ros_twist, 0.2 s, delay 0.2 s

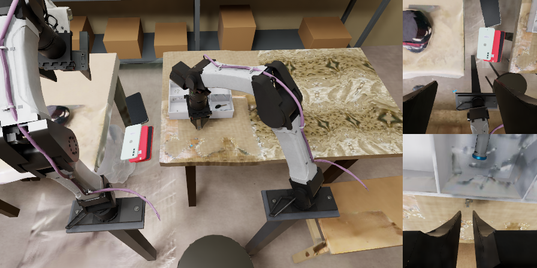R 296 7 28, 16 1 -99, 10 -100 0, 17. L 278 348 304, 47 2 -88, 2 -100 -1, 87. Camera -240 40 777, 55 -4 -83, -6 -100 1

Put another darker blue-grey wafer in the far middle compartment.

right_twist: {linear: {x: 0.000, y: 0.001, z: -0.029}, angular: {x: 0.00, y: 0.00, z: 0.00}}
right_gripper: {position: 0.018}
left_twist: {linear: {x: 0.000, y: 0.000, z: 0.000}, angular: {x: 0.00, y: 0.00, z: 0.00}}
left_gripper: {position: 0.087}
